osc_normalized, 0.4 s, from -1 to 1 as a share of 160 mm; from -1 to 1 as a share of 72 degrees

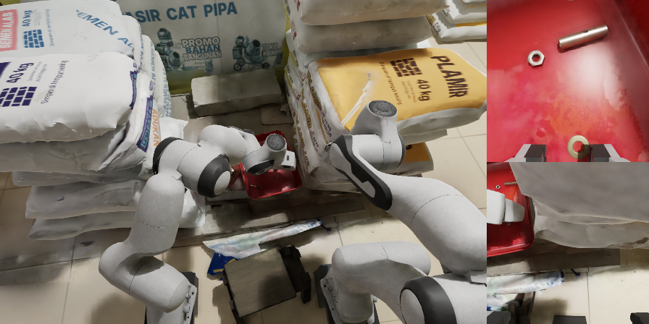R 332 -319 423, 1 2 -100, 2 -100 -2, 78. L 490 -94 125, 17 -2 -99, -18 -98 -1, 28. Camera -152 43 1302, 50 -1 -87, -5 -100 -2

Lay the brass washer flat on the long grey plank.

[0.000, 0.000, 0.000, 0.000, 0.000, 0.000, -0.99, 0.002, 0.002, -0.001, 0.000, 0.000, 0.000, 0.27]
